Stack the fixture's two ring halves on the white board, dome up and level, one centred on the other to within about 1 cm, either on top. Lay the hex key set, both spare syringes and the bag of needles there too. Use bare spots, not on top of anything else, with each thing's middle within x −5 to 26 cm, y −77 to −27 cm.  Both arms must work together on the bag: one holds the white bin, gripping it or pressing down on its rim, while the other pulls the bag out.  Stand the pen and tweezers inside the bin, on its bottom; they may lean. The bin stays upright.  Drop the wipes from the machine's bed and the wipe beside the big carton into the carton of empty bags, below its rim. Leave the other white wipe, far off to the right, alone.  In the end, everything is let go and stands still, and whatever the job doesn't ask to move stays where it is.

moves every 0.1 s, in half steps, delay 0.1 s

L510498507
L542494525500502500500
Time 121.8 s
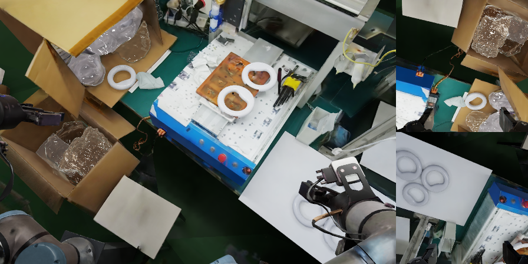C565 R571646279514587547404500528088 L398646331514587547404499530088

L591488551497504499500
L655482581497508497500
L726482601497512497500
L695486585497510497500
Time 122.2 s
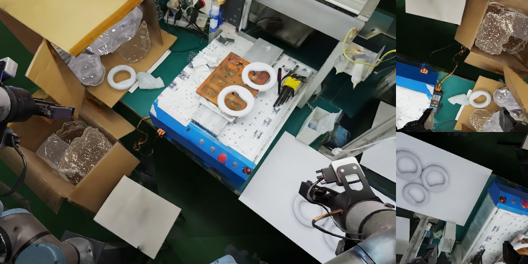C565 R571646279514587547404500528088 L407645337515587546405500531088

L751496588497512497500
L693500562497508497500
L759514562497510497500
L704514543499508498500
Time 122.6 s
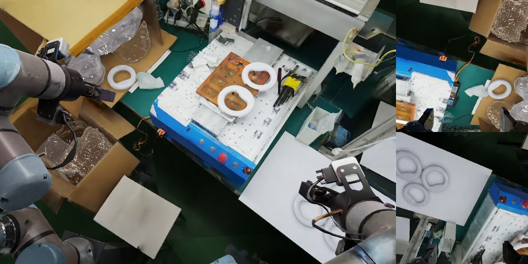C565 R571646279514587547404500528088 L433644347518588544407501536088

L781532537497510497500
L720528525499508498500
L796552508497512497500
L731544500499510498500
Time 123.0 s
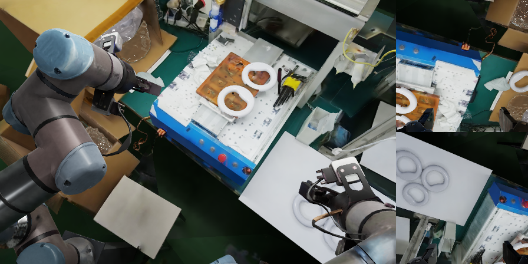C565 R571646279514587547404500528088 L462647352520588542408502539088

L802570477497512497500
L733556475499508498500
L790584447499510498500
L723566454499508498500
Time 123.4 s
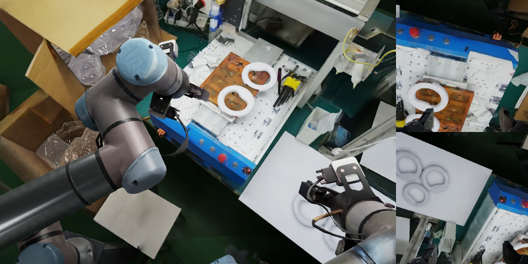C565 R571646279514587547404500528088 L494653351523589540410504543088

L767592425499510498500
L702572437499508498500
L732592412499510498500
L736604395499510498500
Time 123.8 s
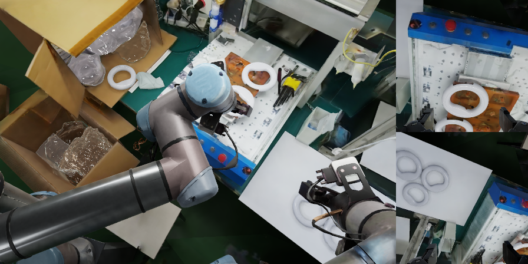C565 R571646279514587547404500528088 L523663344525589539412504547088

L688586412499508498500
L672584409499506498500
L631566425
L590546446
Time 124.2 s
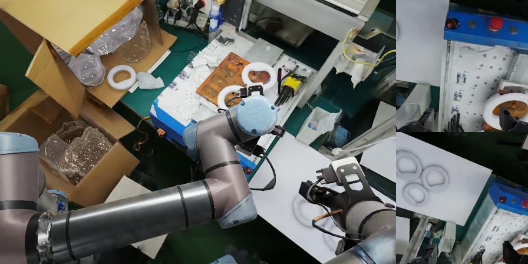C565 R571646279514587547404500528088 L547674333527589538413505550088

L557530465
L531516481
L516508491
L509504496
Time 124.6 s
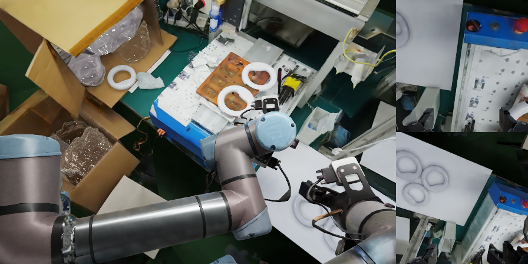C565 R571646279514587547404500528088 L555678328527589537414505550088

L505502498
L504500500
hold
L515508504502502499500
L551526516507504497500
L602558535516504493500
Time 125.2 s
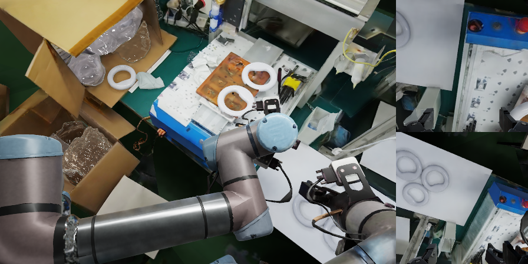C565 R571646279514587547404500528088 L556679328527589537414505550088

L656596552526506486500
L697636566536506482500
L664618555530504484500
L675646557536504483500
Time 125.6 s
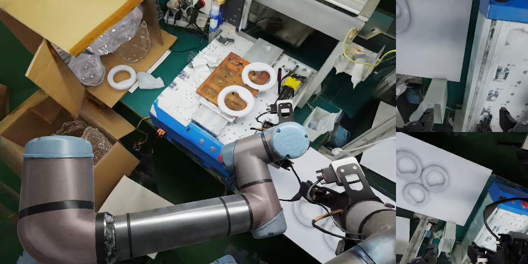C565 R571646279514587547404500528088 L572688333532583545415504553088

L674674555540502482500
L635644542533500485500
L633668541536500483500
L615682536536498482500
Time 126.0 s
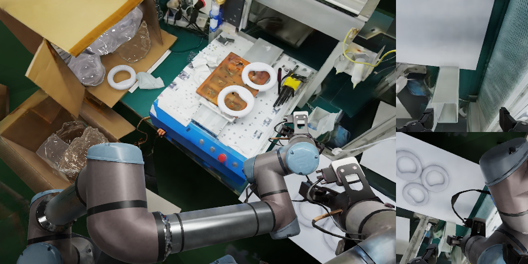C565 R571646279514587547404500528088 L592706340538573556416502554088

L603692532536498482500
L580684525534496482500
L554648517527496488500
L533602509518498492500
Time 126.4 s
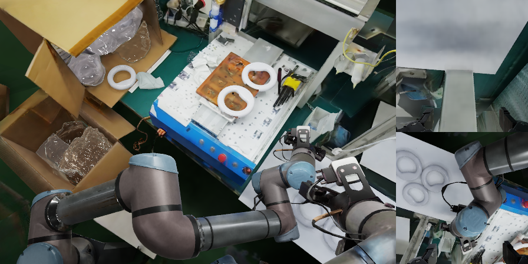C565 R571646279514587547404500528088 L605728344543561566416501554088

L518562505511498495500
L510532502
L504516500
L502508499
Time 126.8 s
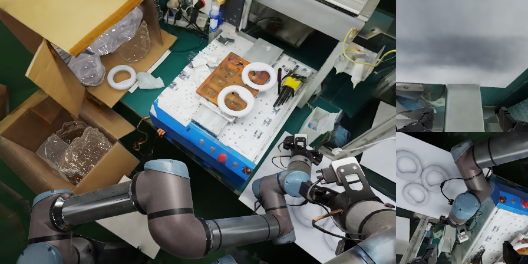C565 R571646279514587547404500528088 L608737345544556570415500553088

L502504499
hold
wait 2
L509504509
L527510534
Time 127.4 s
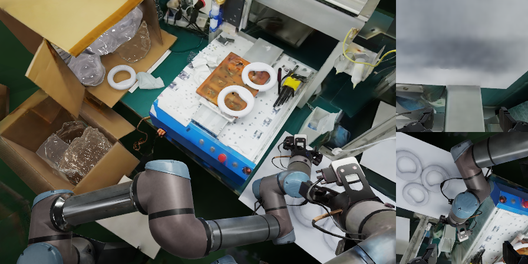C565 R571646279514587547404500528088 L608738345544556571415500553088

L540516559
L540518569
L530514557
L520510539
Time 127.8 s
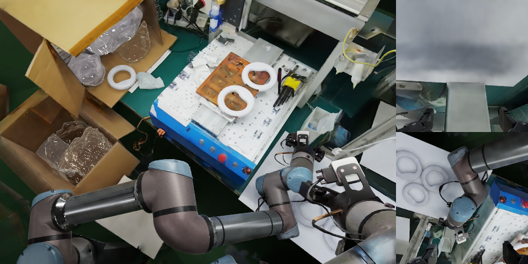C565 R571646279514587547404500528088 L612739350544556571415500553088

L508506523
L504504514
L501502508
L500502504
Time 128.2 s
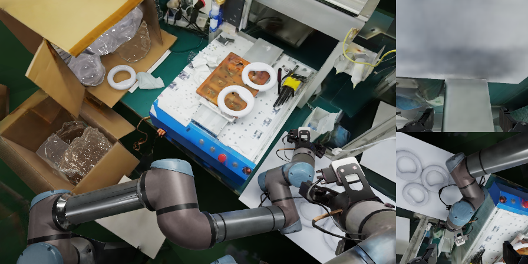C565 R571646279514587547404500528088 L614740353544556571415500553088

L499502503
L497502503
L497502503
L497502503
L497502503
L497502503
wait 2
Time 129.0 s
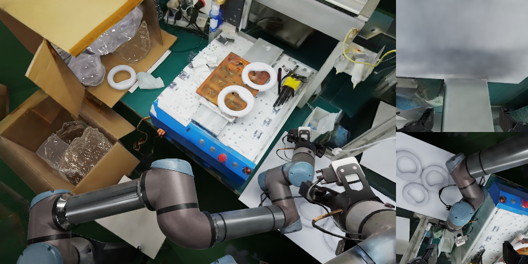C565 R571646279514587547404500528088 L614740354544556571415500553088

L500500500500500500460
L500500500500500500460
L502498499500500500460
hold
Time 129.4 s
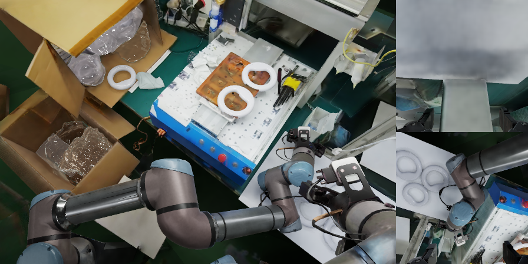C565 R571646279514587547404500528088 L614740354544556571415500553080

L502498499500500500460
L502498499500500500460
L502500499500500500460
L500500500500500500460
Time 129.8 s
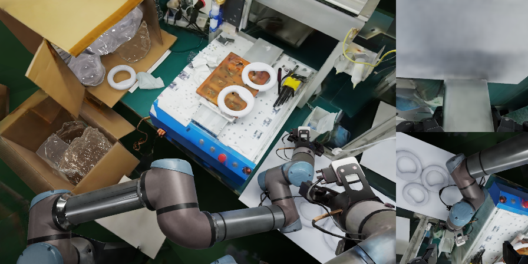C565 R571646279514587547404500528088 L614740354544556571415500553064

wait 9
R507502506
R524510520500504500500
R549520546500508500500
R575538573500512500500
R596556604500518500500
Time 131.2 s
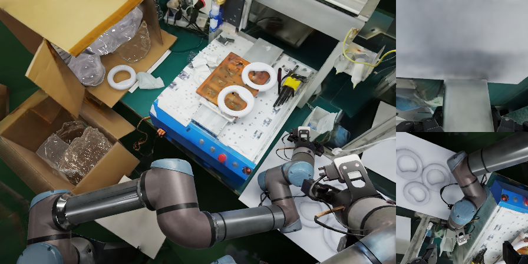C565 R574646281514587547404500530088 L614740354544556571415500553064

R606576632500522500500
R607594653503524501500
R598608666504526500500
R582616669506524499500
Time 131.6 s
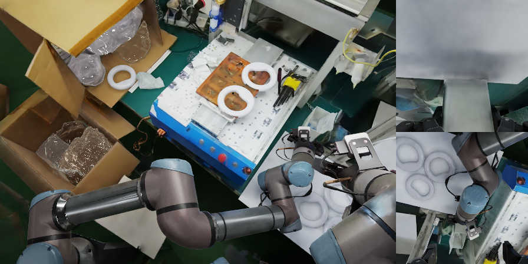C565 R587654296518587546407500537088 L614740354544556571415500553064

R562616661506524499500
R543606639507520501500
R527584607506516499500
R514558570504510500500
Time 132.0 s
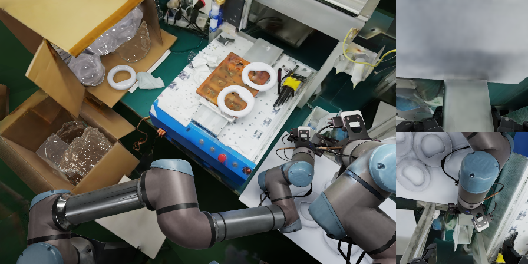C565 R595667315523586546411499546088 L614740354544556571415500553064

R507536541503506501500
R503520521
R501510508
R500506504
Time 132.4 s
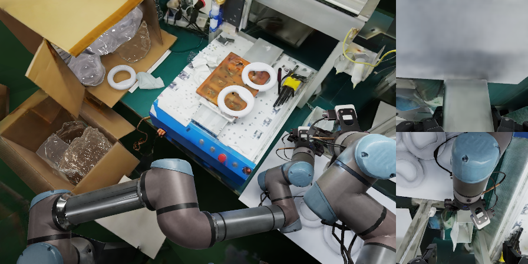C565 R597672321524585546413498549088 L614740354544556571415500553064

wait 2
R507508510
R526524537
R549552574499502498500
R575584615
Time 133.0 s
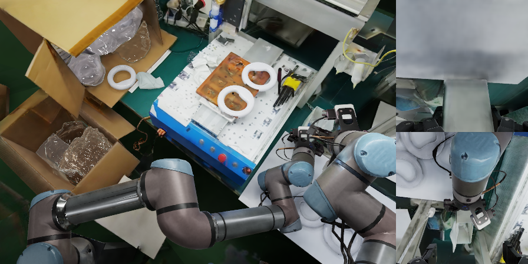C565 R598674323524585546413497549088 L614740354544556571415500553064

R591622647497502497500
R596652667
R590670670497504497500
R576668652
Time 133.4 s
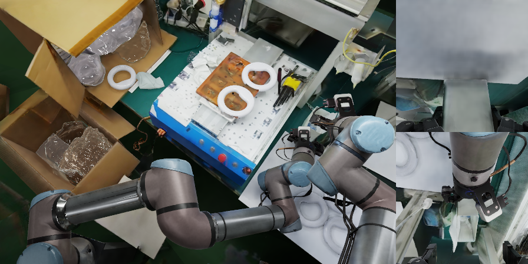C565 R608687339525586545414499550088 L614740354544556571415500553064

R557642619
R536598578
R521560546
R511532524
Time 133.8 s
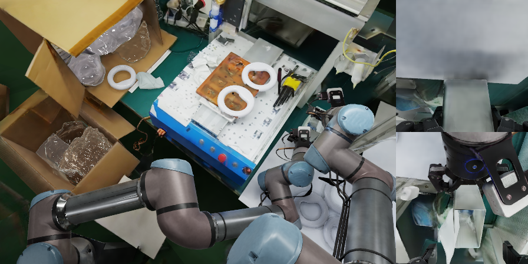C565 R615704354526586544414500551088 L614740354544556571415500553064

R506514513
R502506505
hold
hold
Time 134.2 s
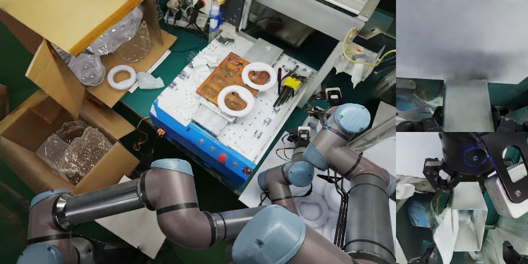C565 R616707356526586544414500551088 L614740354544556571415500553064

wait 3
R504514509
R512548525500496500500
R517566532
R515560528
R509544520
